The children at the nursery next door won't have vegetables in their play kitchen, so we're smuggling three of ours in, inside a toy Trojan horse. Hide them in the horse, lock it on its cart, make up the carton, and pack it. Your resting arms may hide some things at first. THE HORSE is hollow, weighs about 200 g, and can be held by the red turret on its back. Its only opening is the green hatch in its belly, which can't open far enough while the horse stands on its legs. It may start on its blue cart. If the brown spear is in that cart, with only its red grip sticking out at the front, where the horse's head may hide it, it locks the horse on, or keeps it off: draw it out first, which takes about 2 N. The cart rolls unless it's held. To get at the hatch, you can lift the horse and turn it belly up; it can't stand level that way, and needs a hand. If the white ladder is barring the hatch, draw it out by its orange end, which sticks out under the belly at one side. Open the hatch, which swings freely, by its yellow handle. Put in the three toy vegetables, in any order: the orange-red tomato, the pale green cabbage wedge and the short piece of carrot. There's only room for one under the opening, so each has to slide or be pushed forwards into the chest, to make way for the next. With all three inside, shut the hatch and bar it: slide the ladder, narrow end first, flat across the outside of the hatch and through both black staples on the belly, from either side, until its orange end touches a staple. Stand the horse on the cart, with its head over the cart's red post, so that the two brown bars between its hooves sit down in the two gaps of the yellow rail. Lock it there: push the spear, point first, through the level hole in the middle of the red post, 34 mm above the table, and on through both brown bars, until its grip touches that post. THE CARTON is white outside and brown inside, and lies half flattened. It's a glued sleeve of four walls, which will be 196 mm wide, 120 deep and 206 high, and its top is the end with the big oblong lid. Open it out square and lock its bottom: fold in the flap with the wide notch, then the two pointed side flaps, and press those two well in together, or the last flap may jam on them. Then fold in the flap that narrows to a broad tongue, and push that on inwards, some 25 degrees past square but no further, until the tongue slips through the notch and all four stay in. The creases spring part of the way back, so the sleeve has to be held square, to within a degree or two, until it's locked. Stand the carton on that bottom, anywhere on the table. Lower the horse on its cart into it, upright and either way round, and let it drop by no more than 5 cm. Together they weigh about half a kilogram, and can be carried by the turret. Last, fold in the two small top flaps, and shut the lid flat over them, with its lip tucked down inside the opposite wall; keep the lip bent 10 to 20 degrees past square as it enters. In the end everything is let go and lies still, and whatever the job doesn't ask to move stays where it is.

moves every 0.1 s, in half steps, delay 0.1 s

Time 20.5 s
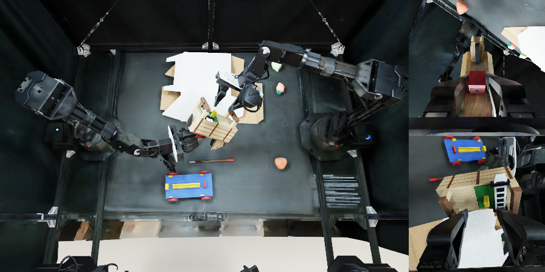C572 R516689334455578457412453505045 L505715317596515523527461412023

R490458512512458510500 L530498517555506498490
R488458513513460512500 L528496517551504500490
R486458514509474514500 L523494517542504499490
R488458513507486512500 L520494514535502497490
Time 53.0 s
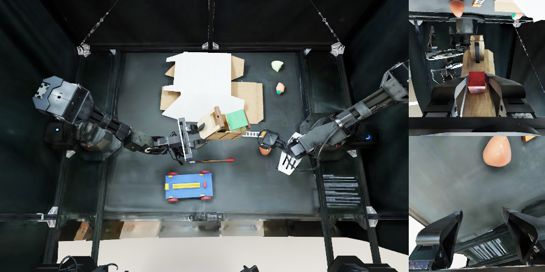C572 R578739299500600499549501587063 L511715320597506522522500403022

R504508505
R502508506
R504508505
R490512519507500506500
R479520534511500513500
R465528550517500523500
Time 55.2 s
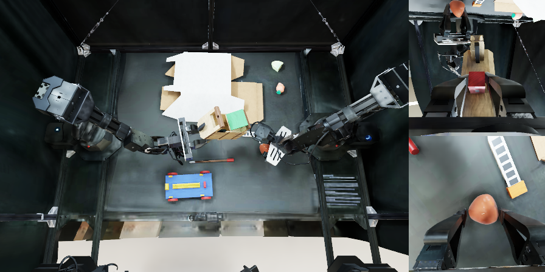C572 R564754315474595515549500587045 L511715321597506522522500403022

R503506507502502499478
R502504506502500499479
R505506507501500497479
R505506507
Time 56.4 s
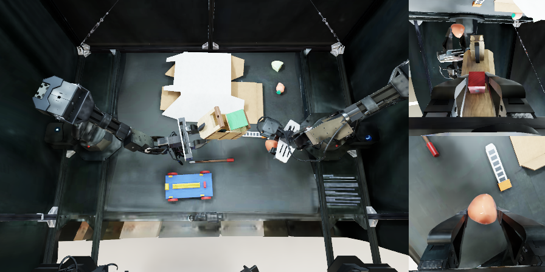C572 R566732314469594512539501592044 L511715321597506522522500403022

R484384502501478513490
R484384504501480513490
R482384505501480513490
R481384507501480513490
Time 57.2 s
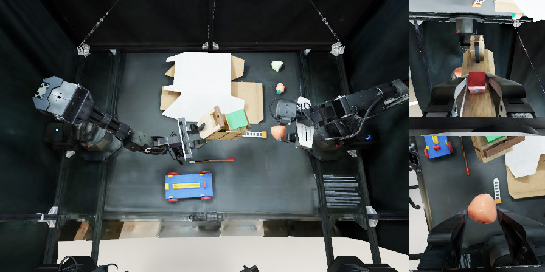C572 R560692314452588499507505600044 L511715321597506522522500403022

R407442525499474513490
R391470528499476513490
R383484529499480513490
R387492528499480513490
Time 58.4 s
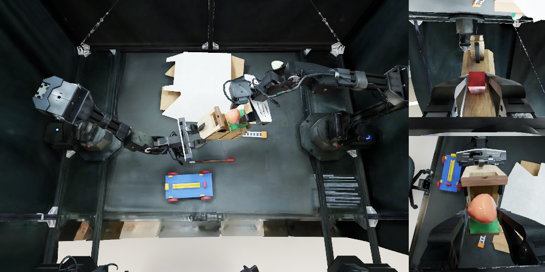C572 R524686323443580482475504597044 L511715321597506522522500403022

R491490505
R493492505
R492490507
R494492507
R492492507
R491492505
R493492505
R493492505
R492492507
R492492507
R493492505
R493492505
R493492505
R493492505
R492492507
R492492507
R493492505
R493492505
R493492505
R493490505
R492490507
R492492507
R487500505
R482512503
R477524500
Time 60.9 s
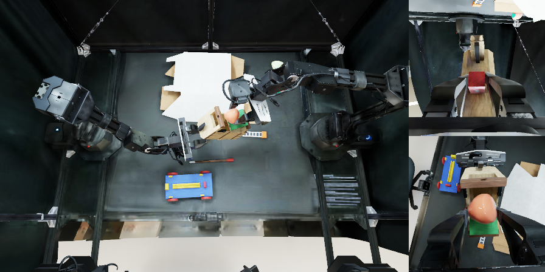C572 R523687323442579483476504597044 L511715321597506522522500403022

R477532500501500502490
R479534495
R480530493
R483524494
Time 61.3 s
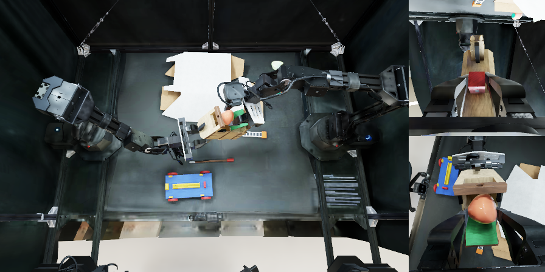C572 R520691323441579483476503597044 L511715321597506522522500403022

R487522494
R490516495
R492510495
R494508496
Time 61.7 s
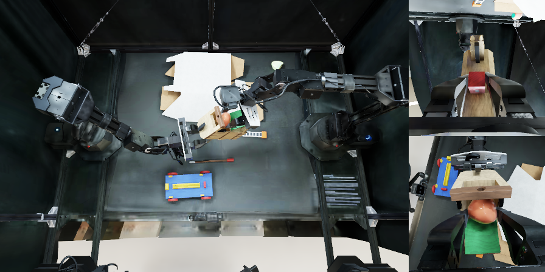C572 R518693323441579483476503597044 L511715321597506522522500403022

R495506498
R495504498
R497502499
R497502499499500503518
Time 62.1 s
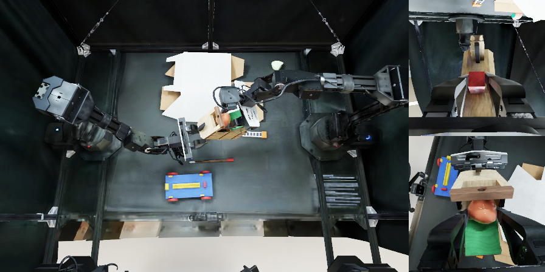C572 R518694323442579483476503597044 L511715321597506522522500403022

R497500497499500503518
R497502499501500502514
hold
hold
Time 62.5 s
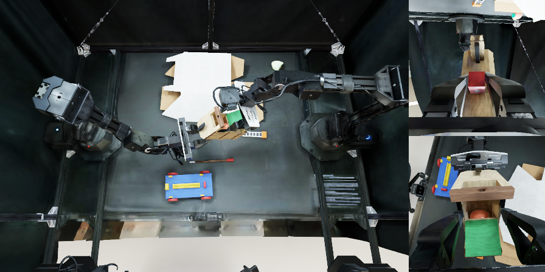C572 R518694323441579483476503597061 L511715321597506522522500403022

hold
hold
R514478503
R530458510
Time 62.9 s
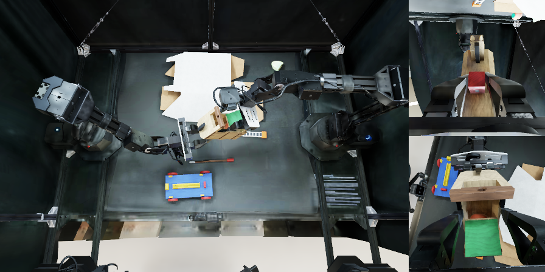C572 R518694323441579483476503597061 L511715321597506522522500403022

R554444531503494497500
R572440554507488495500
R580458577510484492500
R582476582511480489500
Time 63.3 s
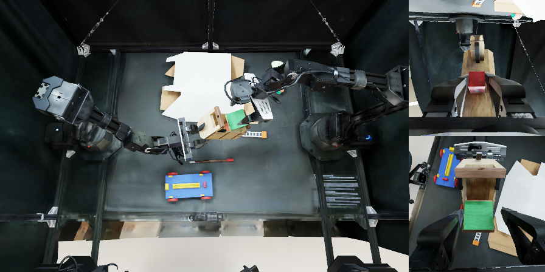C572 R530687329446582482467500595061 L511715321597506522522500403022

R583496584511476485500
R582508582511474485500
R581528578511474483500
R579546573513474482500
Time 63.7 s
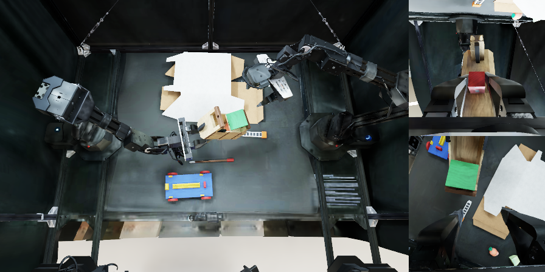C572 R546690346458589482449493586061 L511715321597506522522500403022

R575566568512476481500
R571576563512476481500
R568584560510476481500
R568588560510476481500
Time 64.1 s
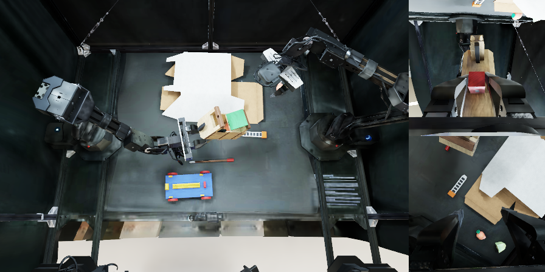C572 R558702357470594484434491574061 L511715321597506522522500403022

R565588559510476481500
R568590560512476481500
R565590559512476481500
R568590560512476481500
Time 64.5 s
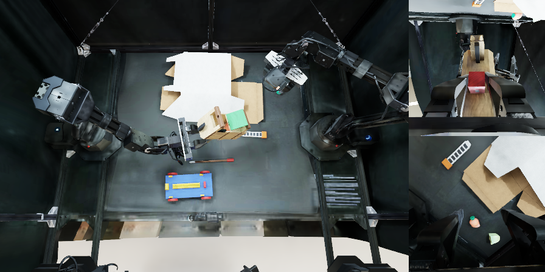C572 R568715366481597489422492563061 L511715321597506522522500403022

R567590558512476481500
R567588558510476481500
R565584554510476481500
R562580551509478484500
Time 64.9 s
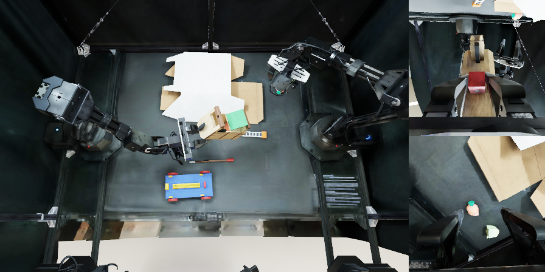C572 R579732378493600496411496546061 L511715321597506522522500403022

R554568541507482485500
R547558534506486487500
R536542523503490490500
R529530515502494493500
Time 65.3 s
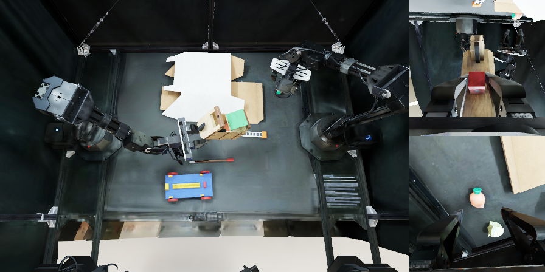C572 R585741384499600501407498537061 L511715321597506522522500403022

R520518507
R515512501
R512508498
R512506498
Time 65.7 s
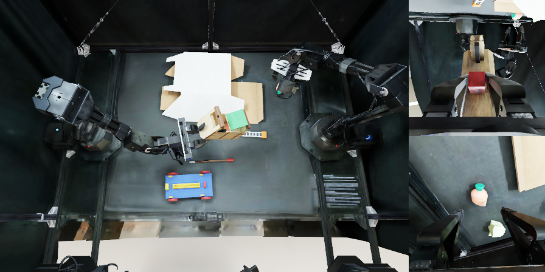C572 R586742385499600502407499536061 L511715321597506522522500403022

R512506498
R512506498
R509504495
R504502499
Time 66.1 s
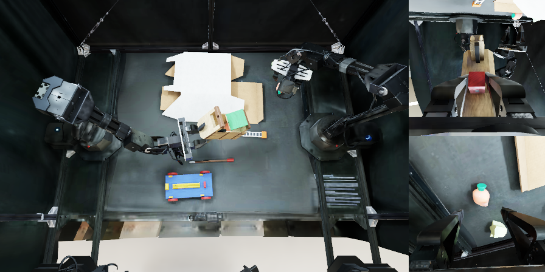C572 R587742385500600501407500537061 L511715321597506522522500403022

hold
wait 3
R499516496
R497528497500502500500
R495542493
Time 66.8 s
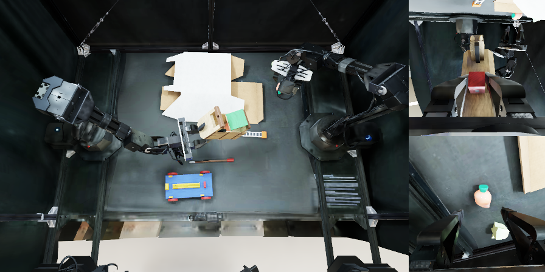C572 R588745384501600500407501537061 L511715321597506522522500403022

R495546493500504500500
R495544493
R495538493
R496530495
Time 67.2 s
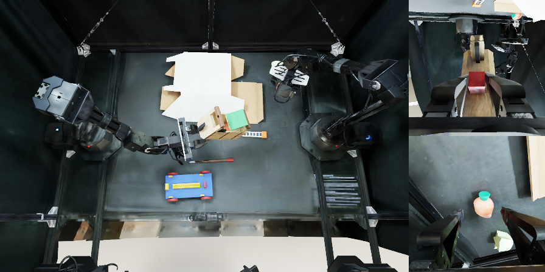C572 R587753384501600501408501538061 L511715321597506522522500403022

R496524495
R497518497
R499512496
R498508494
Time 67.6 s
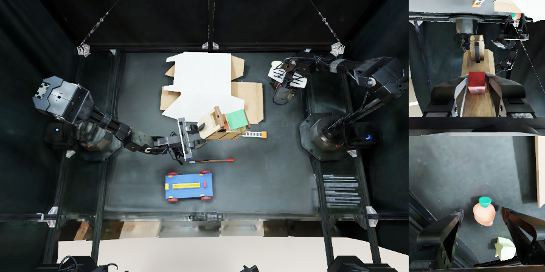C572 R587755384501600501408500538061 L511715321597506522522500403022

R498504494
R498502494
R497502497
R497502497500500500461
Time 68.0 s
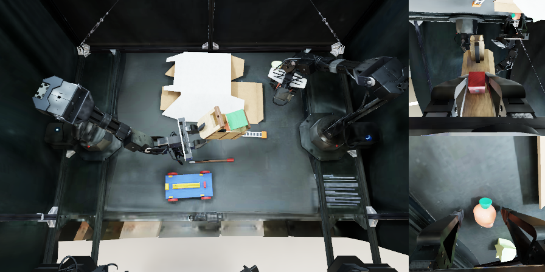C572 R587756384501600501408501538055 L511715321597506522522500403022

R497500497500500500461
R499500496500500500474
R497500497500500500490
R497500497500500500491
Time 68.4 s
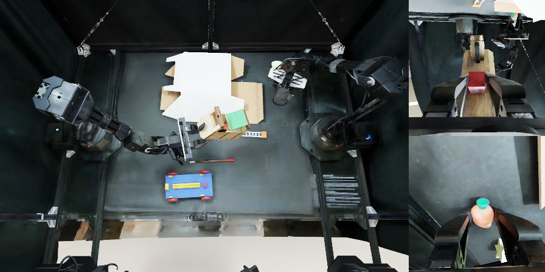C572 R587756384501600501408501538032 L511715321597506522522500403022

R497500497501500502491
R497500497
R497500497
R497500497
R497474497
R495446498
R482412492498506505490
R472390489497512510490
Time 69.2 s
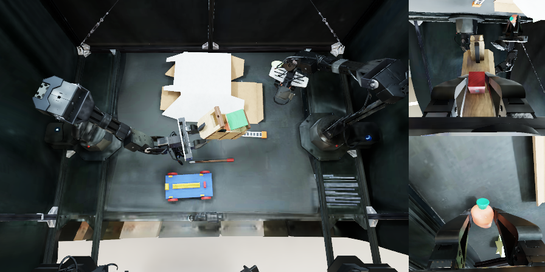C572 R587747382500600499409501540032 L511715321597506522522500403022

R460382479494520513490
R452382469491524516490
R450384463489524517490
R452384463487524518490
